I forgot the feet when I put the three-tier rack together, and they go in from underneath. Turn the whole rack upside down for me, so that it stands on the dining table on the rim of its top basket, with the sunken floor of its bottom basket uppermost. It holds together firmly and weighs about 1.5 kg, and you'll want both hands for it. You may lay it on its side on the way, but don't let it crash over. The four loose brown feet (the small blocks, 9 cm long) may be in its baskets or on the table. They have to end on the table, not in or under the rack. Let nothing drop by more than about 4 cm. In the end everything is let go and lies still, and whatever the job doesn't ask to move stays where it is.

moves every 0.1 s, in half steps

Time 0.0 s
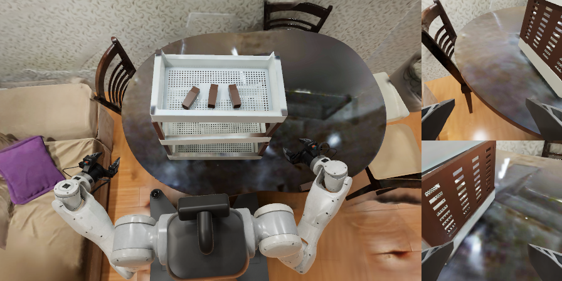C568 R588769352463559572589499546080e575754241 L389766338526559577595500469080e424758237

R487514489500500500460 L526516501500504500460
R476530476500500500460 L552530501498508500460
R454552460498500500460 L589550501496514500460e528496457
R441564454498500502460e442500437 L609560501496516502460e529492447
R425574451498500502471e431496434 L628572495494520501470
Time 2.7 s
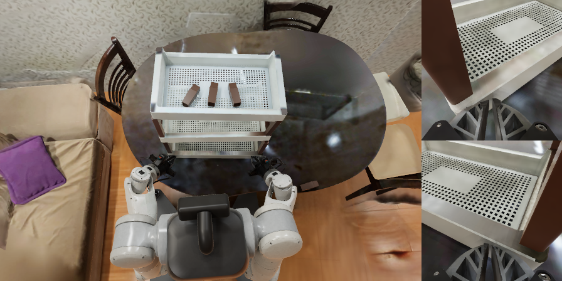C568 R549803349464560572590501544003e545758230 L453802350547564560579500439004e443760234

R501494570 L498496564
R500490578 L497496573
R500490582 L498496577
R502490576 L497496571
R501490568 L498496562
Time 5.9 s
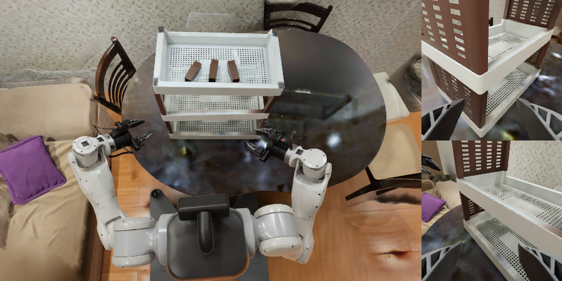C568 R537733348425537555560500580059e577755250 L434736360570542557565495424059e408751262

R470362499513486509500 L486368517508506495500e422438544
R469368509513492509500e552470577 L494376523506506499500
R467376515513496507500e571450565 L503374530506504497500
R470398519508498501500 L515376535
R472408525508500499500 L522382538e418386528
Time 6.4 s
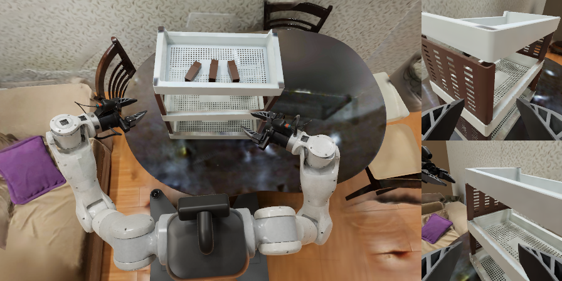C568 R529703351420525554556498583059e592743266 L435704367574537557562496422059e394734275

R472414539504508496500 L533394545502496504500e400350500
R469406551502514496500e582374560 L533404553499492506500e414336502
R470414567499520492500e564366574 L548408564495488509500e442334524
R476418579499526488500 L553414569495482511500e472342541
R484426586499532486500 L568428574493480515500e497352555
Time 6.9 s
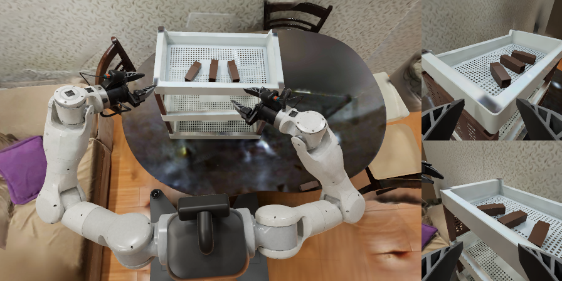C568 R521687367430531565568500573059e606717282 L447684380568541561567497426059e382703282

R487424592499536488500e492386599 L580438577493478515500e521360566
R491438609490544485500e469384612 L596460581490474517500e546370580
R494444625484550483500e440386627 L604478580488472519500
R493464637476556482500e415390633 L599506571488474517500
R488480638472556483500e396390625 L591524563487476511500
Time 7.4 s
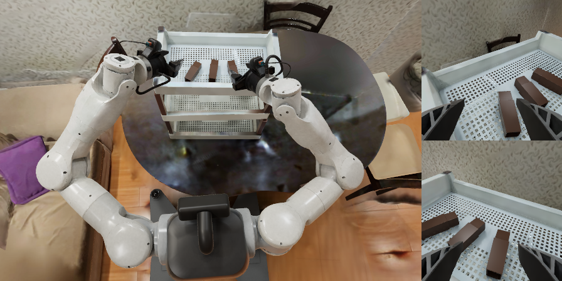C568 R522684393463550578591501542059e598698304 L470679399546555570583500445059e394679300

R483502608477540486500e411414591 L569544547489484507500e565464550
R473512571485520493500 L550552537491490507500e547470530
R484534544484510498500 L521556532487494509500
R481556530480502496500 L518558524485500510500
R484546520485498495500e485478510 L510544519489500507500
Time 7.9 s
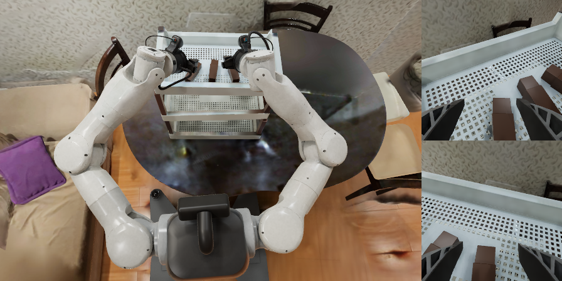C568 R519693409479565573596500528059e584687317 L479691407538565566587500450059e406674309

R487536513490498497500e492472503 L507536513490500505500e521474506
R497508506 L505518508e512474499
R498494504 L496504504
R496500500
R496502500
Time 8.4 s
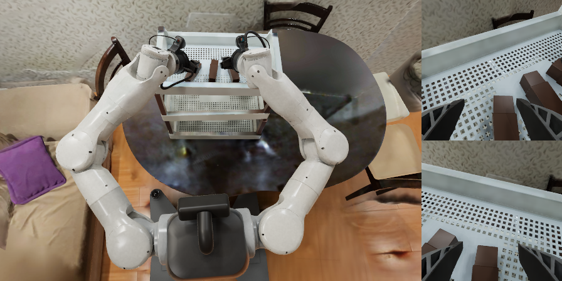C568 R518696410480568571596500528059e583684317 L480695408537568564587500450059e409671310

R496502498
R496502498
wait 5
R499518494492504499500 L507514493492496505500
R501536486481510496500 L515530488483490510500
R501540488481510494500 L519538488481492510500
R497534492485506495500e492470501 L513540491485492510500e535466505
R500526498492504497500e499470494 L504532498491494507500e522466498
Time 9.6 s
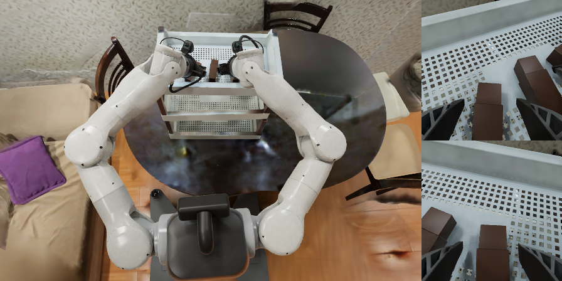C568 R518705407485577562597501523059e581682319 L484703405530577556589498455059e414667312

R504508502 L494520503497498506500
R502498502502500500460 L494510505498500502460
R502504502500500500460 L496508502498500500460
R506502501500500500460e504486496 L498504500500500500460e505482493
R506502501500500500470e503486494 L498502500500500500471e503480494
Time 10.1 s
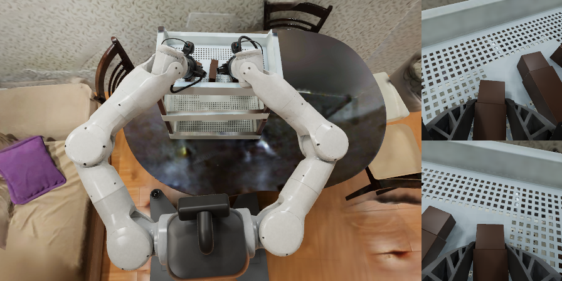C568 R517706407486577562597500522031e581679318 L483705406528578555590499456031e416664311

R506500501500502498470 L496502500500500502471
R506500501500502498470 L500502500498500500471
R504500502
hold
hold
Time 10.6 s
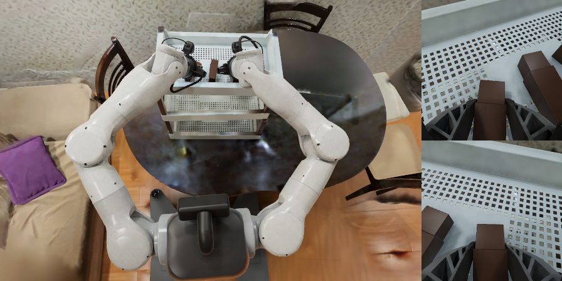C568 R518706407486578562598500522031e581678318 L483705406528579555590500456031e417663311

hold
hold
hold
R500486498502500502490 L500486498502500500490
R500470498504500502490 L498470498506500497490
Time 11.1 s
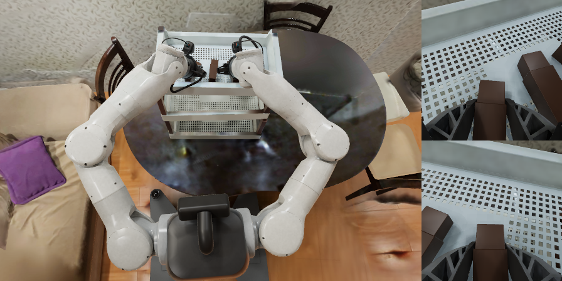C568 R518706407487577562598500522031e581677317 L483704405528579555590500455031e416662310

R502448496510500503490 L498450496512500495490
R501434494517500504490 L496436496513498493490e483468474
R505424487519500506490 L495426490517500492490e479462466
R506420483521500506490e526472473 L488422485520500494490
R507414471521500506490e527468469 L484418476517500492490
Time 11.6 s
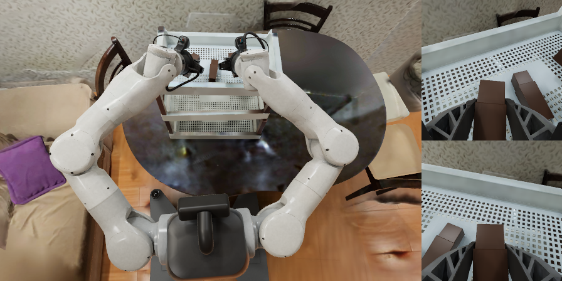C568 R518691404484568571598500522031e585673313 L482690403532570564590500456031e411656303

R508408461519500504490 L487412469517500492490
R502424423510496503490 L487424431510502497490
R497442390504494500490 L485442393500506500490
R493468372500492498490 L485470373498508502490
R491484368500492498490 L483490371498506504490
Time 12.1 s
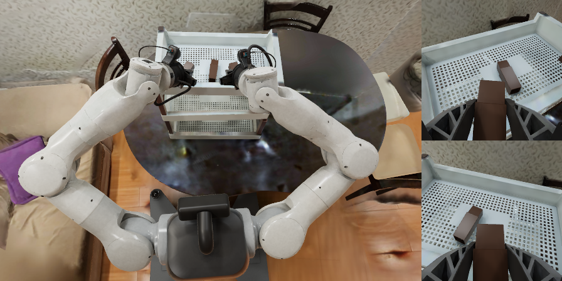C568 R517680384481566573597499526031e593668305 L478678384535568565589499454031e400652291

R492518374496492496490e538478442 L483530373497506506490
R490542382494494497490e535482444 L480552383496506504490
R497572406492498497490 L478584402494506505490
R499594426492498497490 L478600420494504505490
R507622449487500495490 L478618440494504505490
